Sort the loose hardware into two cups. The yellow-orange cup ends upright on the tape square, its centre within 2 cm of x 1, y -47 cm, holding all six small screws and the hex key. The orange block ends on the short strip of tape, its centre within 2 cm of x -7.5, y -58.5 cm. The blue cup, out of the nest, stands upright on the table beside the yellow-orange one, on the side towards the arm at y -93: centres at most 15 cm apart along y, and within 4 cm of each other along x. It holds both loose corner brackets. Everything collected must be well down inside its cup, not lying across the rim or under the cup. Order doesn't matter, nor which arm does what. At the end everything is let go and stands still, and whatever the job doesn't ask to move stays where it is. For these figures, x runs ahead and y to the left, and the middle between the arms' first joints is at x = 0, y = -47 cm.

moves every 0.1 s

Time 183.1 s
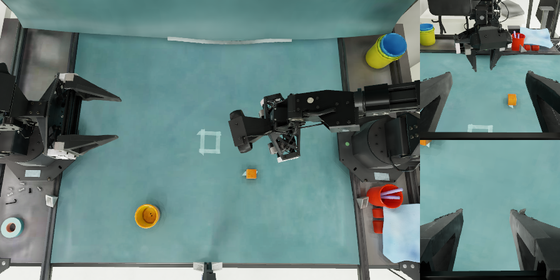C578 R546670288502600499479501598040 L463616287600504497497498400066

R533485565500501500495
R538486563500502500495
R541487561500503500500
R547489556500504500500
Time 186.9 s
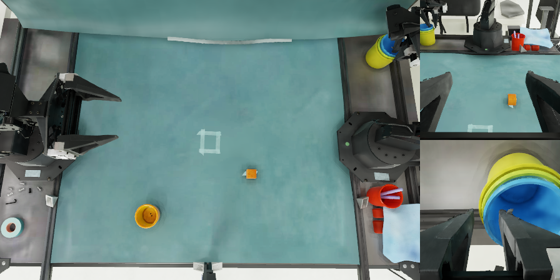C578 R641674347500600499505501600021 L463616287600504497497498400066

R500501500500499500480
R499501500500500501480
R500500500500500500492
hold
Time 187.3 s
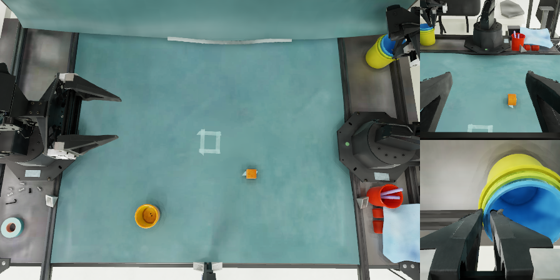C578 R641674347499600499504501600005 L463616287600504497497498400066

hold
hold
R500486499
R500472500
R500456502
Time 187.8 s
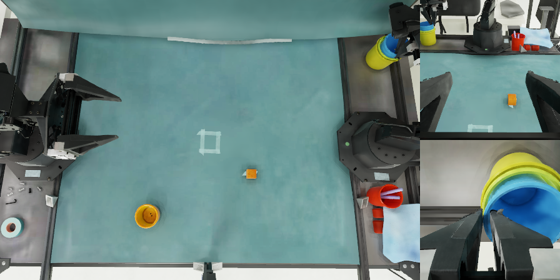C578 R641669346499600497504503600005 L463616287600504497497498400066

R501448504
R493444502
R485443499
R461463490
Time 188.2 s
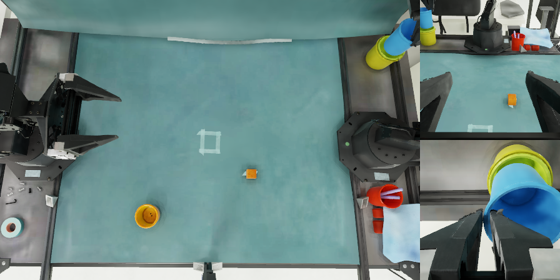C578 R638653345499600497506503600005 L463616287600504497497498400066

R441484483
R428499478502496500496
R426505475501494500496
R428507474501492501496
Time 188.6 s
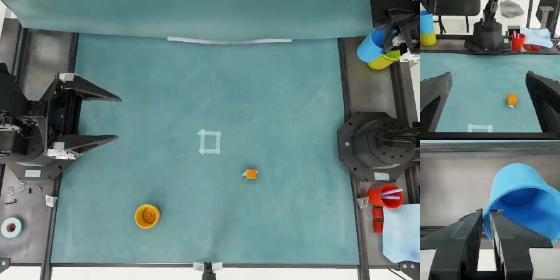C578 R614652338500600498503502600005 L463616287600504497497498400066

R428508473501490501496
R429509471501491501496
R429508468500491501496
R431509465500492500496
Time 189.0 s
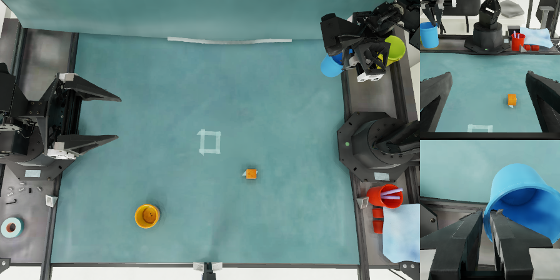C578 R590655328501600498494502600005 L463616287600504497497498400066

R432509463500493500496
R433508460501494501496
R433506459501496502496
R435505455501498502496
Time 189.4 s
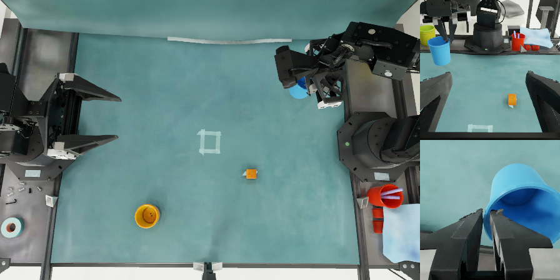C578 R568660314503600498490502599005 L463616287600504497497498400066

R437504451501500502496
R439504447501502502496
R441504444501503502496
R443504444501505503496
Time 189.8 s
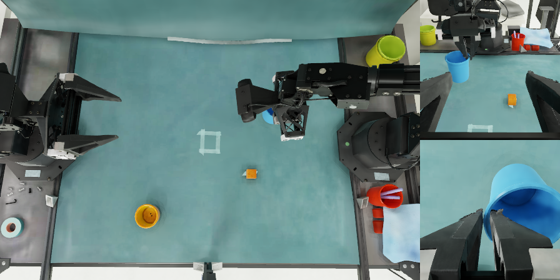C578 R551663299504600498494502600005 L463616287600504497497498400066

R444504445501506503496
R454508455501506503496
R463511464500505503496
R476516478500503503496
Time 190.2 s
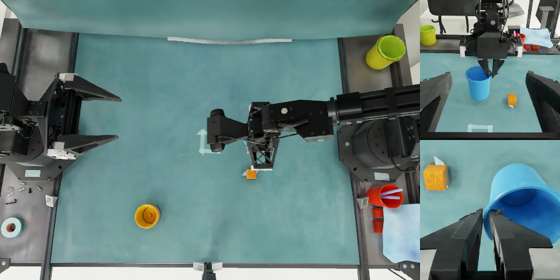C578 R535669283505600499503501600005 L463616287600504497497498400066

R483519488500502504496
R489510493500500504496
R494502495
R497497496
